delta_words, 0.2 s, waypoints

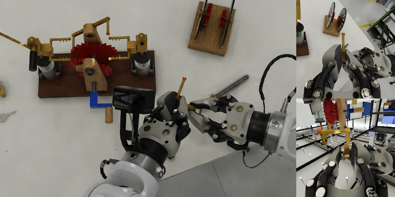R 87 781 233, -91 25 33, -35 -3 -94, 20. L 60 746 242, 45 26 85, 82 -49 -29, 7. Camera 925, 0 95 31, 100 0 0

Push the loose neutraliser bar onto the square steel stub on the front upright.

R right 11 up 3 near 5 tipaway 0 open 2 L right 0 tipaway 0 close 7
